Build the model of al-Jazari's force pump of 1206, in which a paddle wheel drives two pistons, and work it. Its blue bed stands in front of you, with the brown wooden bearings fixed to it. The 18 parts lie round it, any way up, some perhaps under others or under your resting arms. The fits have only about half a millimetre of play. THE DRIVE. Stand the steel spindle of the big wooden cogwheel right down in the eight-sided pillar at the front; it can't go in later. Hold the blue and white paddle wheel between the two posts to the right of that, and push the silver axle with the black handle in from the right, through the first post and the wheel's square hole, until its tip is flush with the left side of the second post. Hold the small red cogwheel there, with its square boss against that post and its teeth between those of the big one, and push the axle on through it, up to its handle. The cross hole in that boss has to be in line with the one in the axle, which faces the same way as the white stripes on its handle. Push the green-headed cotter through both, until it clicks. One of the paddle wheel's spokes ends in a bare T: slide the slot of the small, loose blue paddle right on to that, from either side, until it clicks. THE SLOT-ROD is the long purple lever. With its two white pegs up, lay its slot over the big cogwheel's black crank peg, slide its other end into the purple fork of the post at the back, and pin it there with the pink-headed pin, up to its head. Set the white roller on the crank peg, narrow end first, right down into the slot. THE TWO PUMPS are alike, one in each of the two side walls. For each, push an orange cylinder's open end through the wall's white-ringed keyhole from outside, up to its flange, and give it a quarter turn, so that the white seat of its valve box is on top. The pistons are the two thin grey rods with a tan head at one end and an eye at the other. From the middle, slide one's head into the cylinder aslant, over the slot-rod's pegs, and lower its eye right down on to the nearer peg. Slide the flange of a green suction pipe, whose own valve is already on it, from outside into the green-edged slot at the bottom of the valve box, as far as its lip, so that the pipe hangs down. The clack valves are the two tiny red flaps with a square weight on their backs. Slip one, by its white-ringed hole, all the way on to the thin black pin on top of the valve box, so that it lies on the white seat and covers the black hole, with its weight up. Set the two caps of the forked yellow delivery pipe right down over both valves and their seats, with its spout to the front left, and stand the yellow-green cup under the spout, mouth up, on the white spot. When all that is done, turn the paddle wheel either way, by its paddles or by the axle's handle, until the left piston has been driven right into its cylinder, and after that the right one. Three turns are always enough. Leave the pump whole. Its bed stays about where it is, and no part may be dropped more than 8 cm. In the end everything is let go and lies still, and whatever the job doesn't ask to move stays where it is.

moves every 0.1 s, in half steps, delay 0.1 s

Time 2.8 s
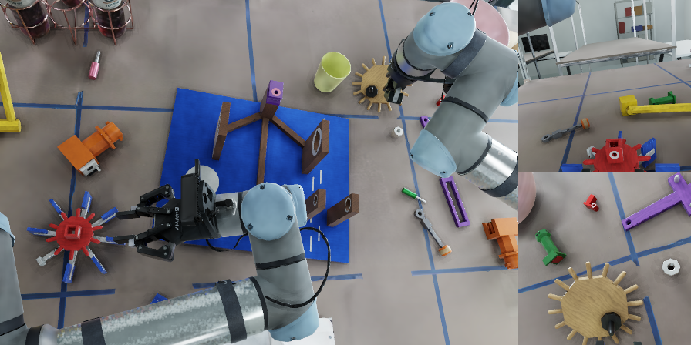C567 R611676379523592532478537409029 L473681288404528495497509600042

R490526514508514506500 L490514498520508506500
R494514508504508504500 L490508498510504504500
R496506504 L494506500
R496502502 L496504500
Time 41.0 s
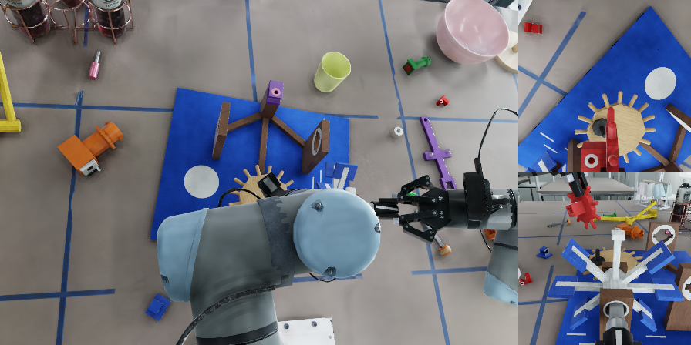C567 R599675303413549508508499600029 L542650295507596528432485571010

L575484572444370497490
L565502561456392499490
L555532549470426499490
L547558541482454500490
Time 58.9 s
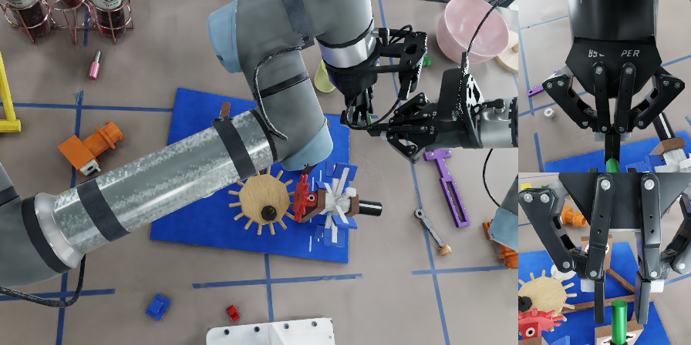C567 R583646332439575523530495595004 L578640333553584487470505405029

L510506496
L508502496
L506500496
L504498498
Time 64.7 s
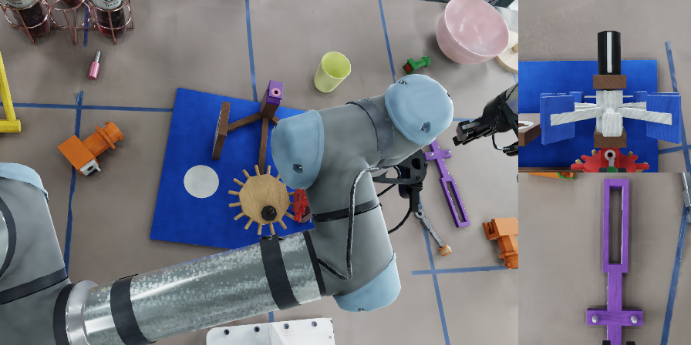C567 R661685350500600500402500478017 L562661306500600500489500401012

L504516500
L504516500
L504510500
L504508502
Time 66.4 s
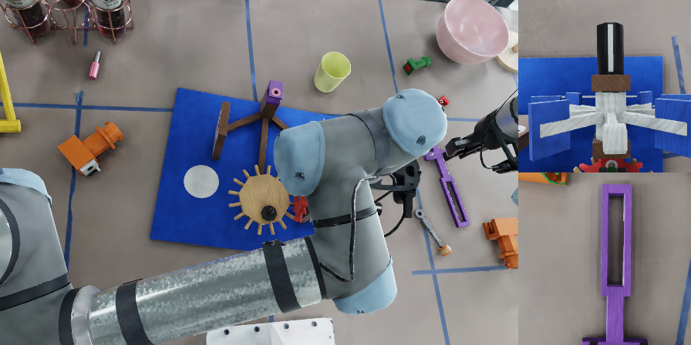C567 R662695344500600500402500478040 L563667306498600501489501401012

R502564494 L498522500
R502550496 L498516500
R500540498 L498510500
R500528498 L498506500
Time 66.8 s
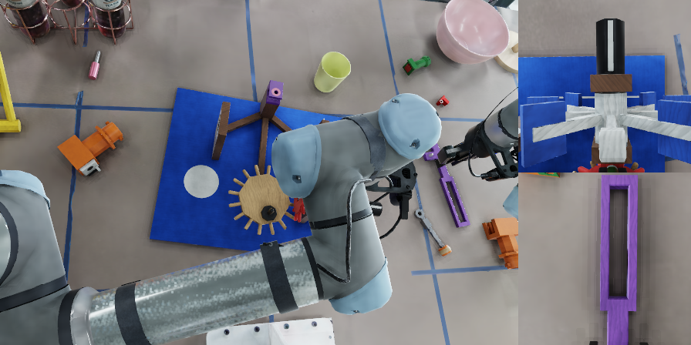C567 R662703343501600500402501478040 L563670306498600501489501401012

R500518500
R500510500
R500506500
R500504500
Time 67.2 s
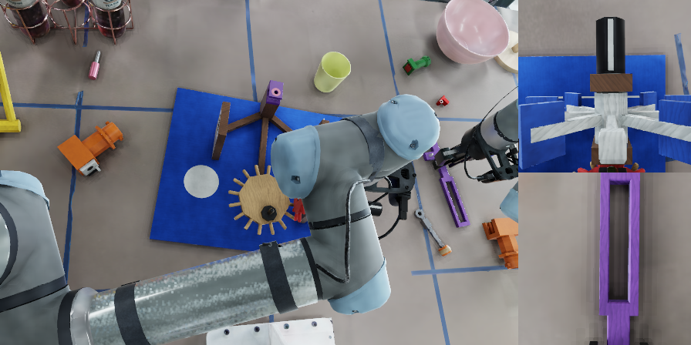C567 R662705343501600500402501478040 L563670306498600501489501401012

hold
hold
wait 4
R500500500500500500461 L498500500500500502520
R500498500500500500461 L498500500500500502520
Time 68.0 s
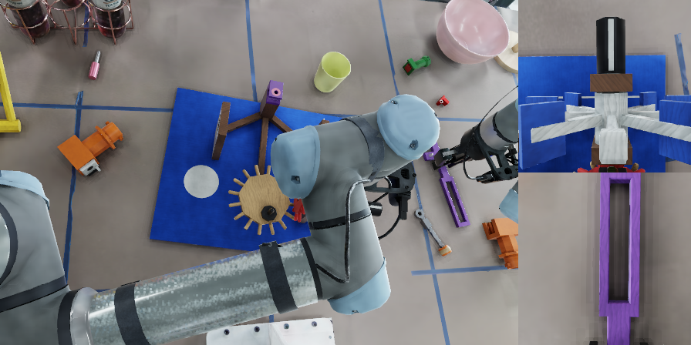C567 R662706343501600500402501478040 L563670306498600501489501401012

R500498500500500500461 L498500500500500502520
L498500500500500502520
R500498500500500500475 L502486500500500500515
R500498500500500500480 L502474500
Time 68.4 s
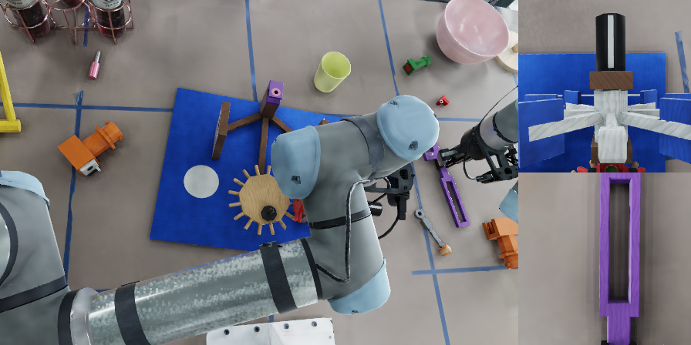C567 R662706343501600500402501478020 L562671306497600501489501401032

R500488500500500500480 L504444500
R500476500500500500480 L506416500
R500442500 L492394504
R498410500 L480378508
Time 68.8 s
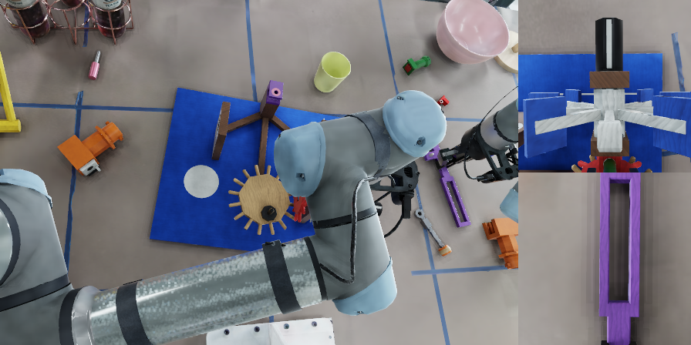C567 R662704343501600500402501478020 L562665306496600501489501401032

R480368498 L452392495
R462336495 L428408483
R434320491500502500490 L417436466502510498500
R410314486500504500490 L409464456504518500500
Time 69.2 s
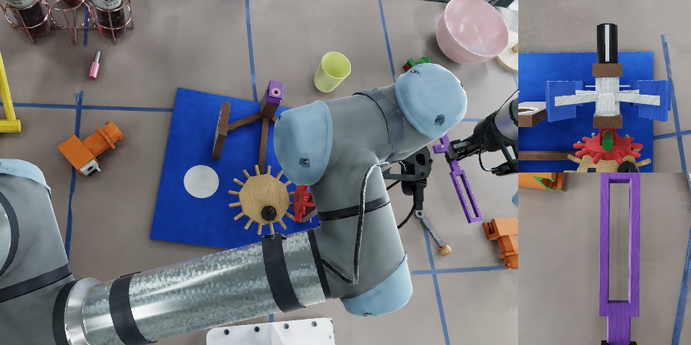C567 R660690343501600500402501478020 L558653305497600501489501401032

R384320482500508500490 L397486434514550502500
R364330479500510500490 L388500414524578504500
R346344477500512500490 L374514389536610507500
R332358475500512500490 L365522373546634509500
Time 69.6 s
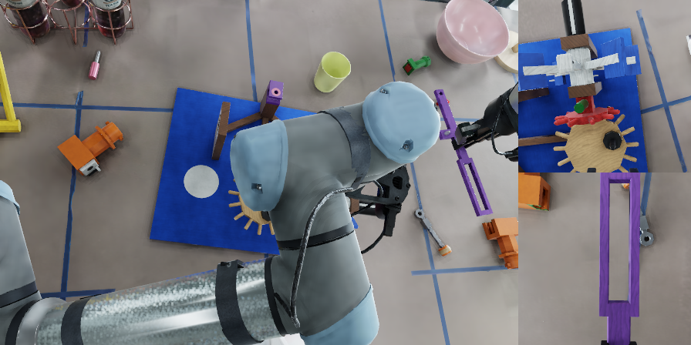C567 R645666341501600500402501481020 L544652296497600508467507406032

R319374472500512500490 L361530361552646513500
R309388470500514500490 L361532355556652515500
R301404468500514500490 L363534355560648517500
R293416468500516500490 L367536355562642519500
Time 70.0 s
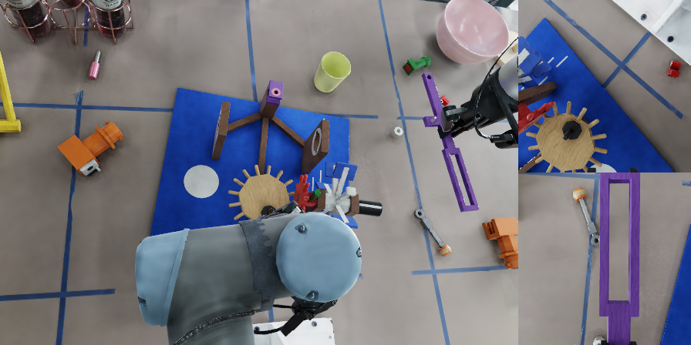C567 R626653338501600500401501486020 L529657281502596527423519439032

R287432466500516500490 L367540357564632519500
R283446466498516502490 L367542357566624521500
R281466468498516502490 L365550361566614523500
R279482468498516502490 L361556363568606523500
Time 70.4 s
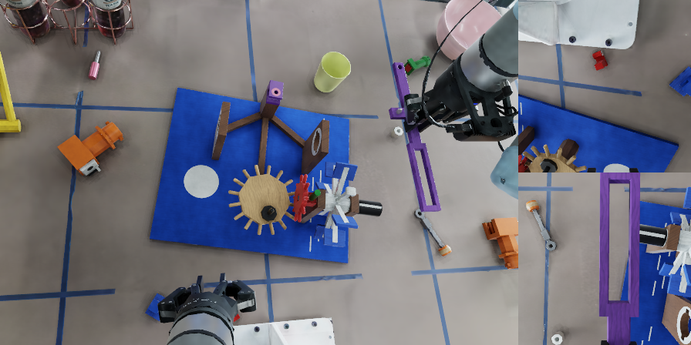C567 R600644334501600500400501492020 L513663263516587547402520496032

R279504468498516502490 L366562379562590523500
R279524466498518500490 L370568391556574521500
R289556468498516500490 L380578414540552515500
R297582468500516502490 L389586432526532511500
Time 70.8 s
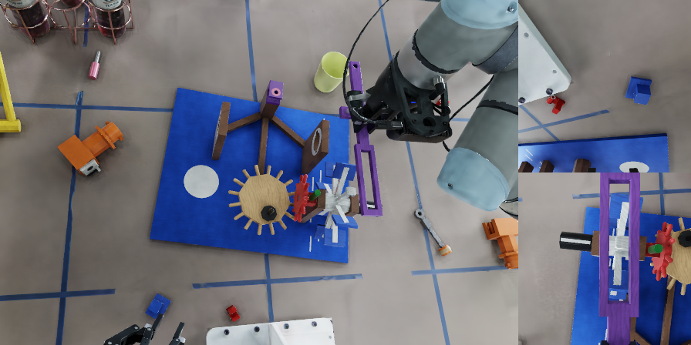C567 R574644331500600499400500499020 L497671247530575559408506538032

R327614472500512502490 L413594462514518506500
R352636477500508502490 L436598489508508502500
R392640482 L462582507
R426636489 L482564518
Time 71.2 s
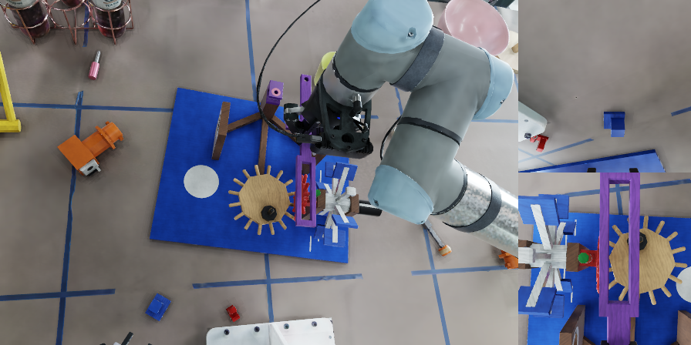C567 R552656328500600499400500505020 L486682241534571562412500548032

R454610491 L496542518
R474584495 L502524512
R486554498 L504512508
R494534498 L504504504
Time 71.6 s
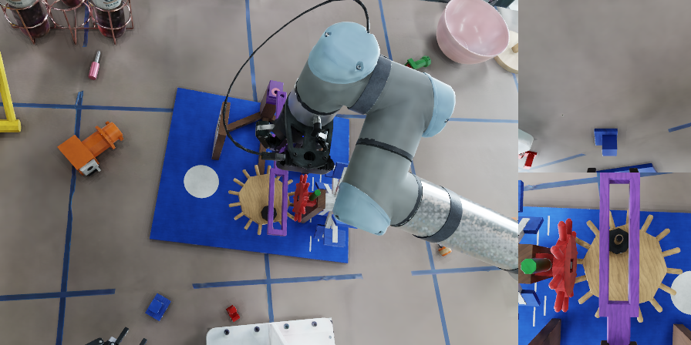C567 R545670327499600499400499505020 L484689243534571562412500548032

R498520498 L502502502
R500512498
R500508498
R500506500
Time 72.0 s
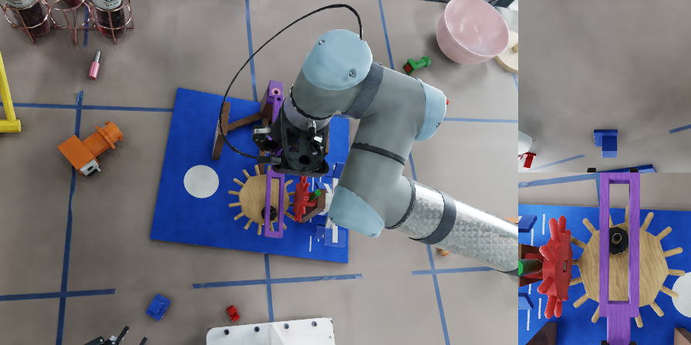C567 R545672326499600499400499505020 L484689244534571562412500548032

R500504500
hold
hold
hold
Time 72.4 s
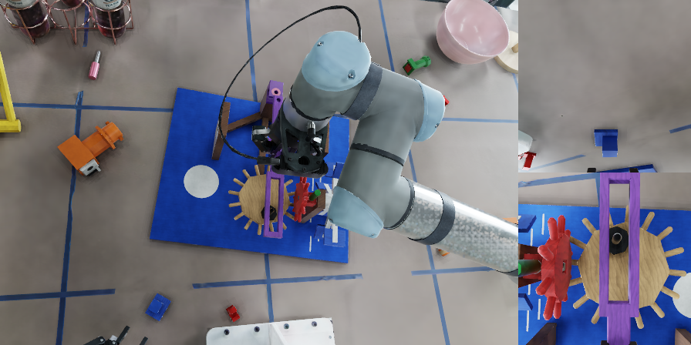C567 R545673326499600499400499505020 L485689244534571562412500548032

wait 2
R500510500
R500520500
R500534500
R500542500500500498490
R500542500
R500538502
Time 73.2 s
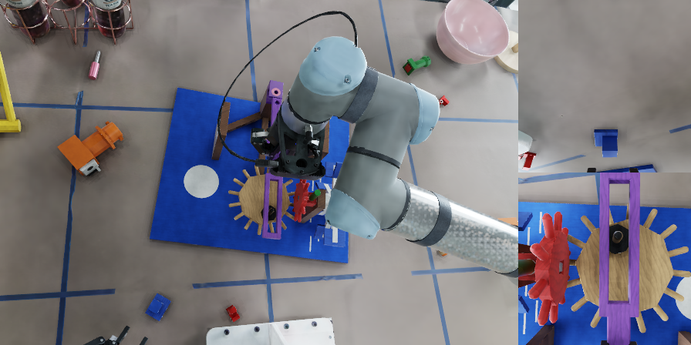C567 R545677326500600499400500505020 L485689244534571562412500548032

R500528502
R500518502
R500510502
R500506504
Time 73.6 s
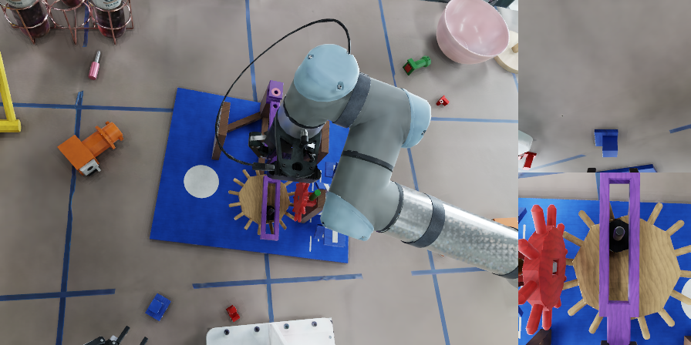C567 R545680327500600499400500505020 L485689244534571562412500548032

R500504508
R502502510
R502500514
R500496518
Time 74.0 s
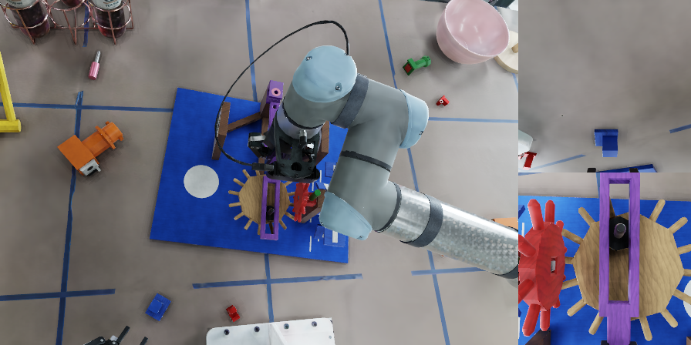C567 R545681327500600499400500505020 L485689244534571562412500548032

R500494520
R500494520
R498494516
R500494516
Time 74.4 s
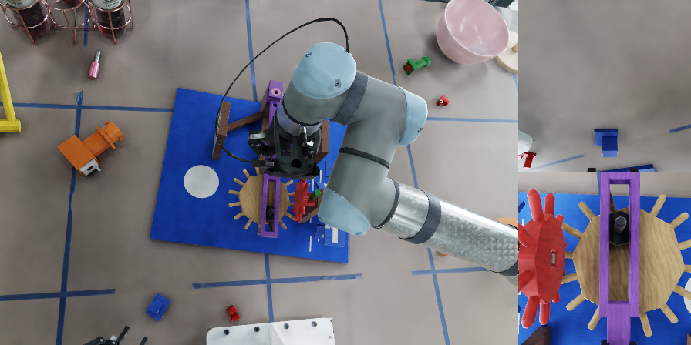C567 R545682328500600498400500505020 L485689244534571562412500548032

R502494512
R502494508
R502494506
R502494506
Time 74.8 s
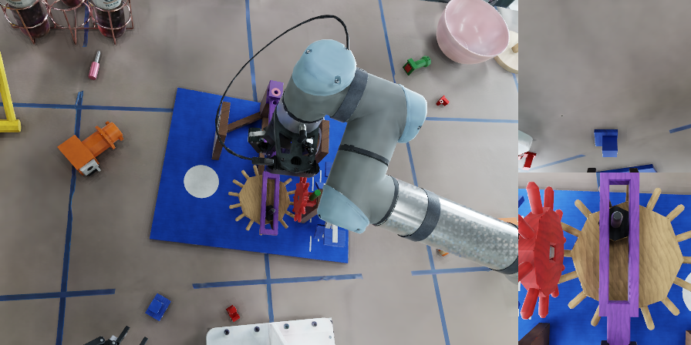C567 R545681329500600499400500505020 L485689244534571562412500548032

R502496506
R502496504
R500496504
R500496502
hold
